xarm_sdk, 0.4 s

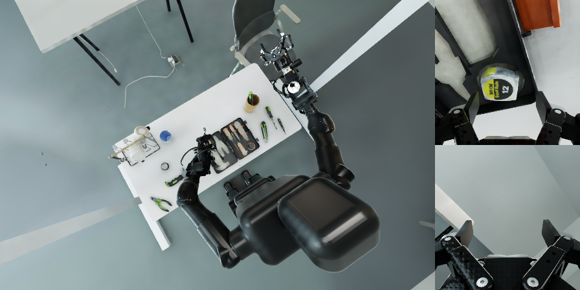R 659 -405 470, 96 4 27, -19 -64 75, 88. L 437 108 59, 29 -13 -95, 33 94 -2, 72. Camera 259 119 1180, 13 -7 -99, -53 -85 -1
right.set_servo_cartesian([658.8, -404.7, 470.5, 70.1, -37.2, 104.5])
right.set_gripper_position(850)
left.set_servo_cartesian([437.4, 108.3, 59.4, -178.6, 18.4, 160.9])
left.set_gripper_position(695)

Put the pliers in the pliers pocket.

left.set_servo_cartesian([422.8, 170.2, 73.6, -178.3, 17.9, 167.5])
left.set_gripper_position(716)
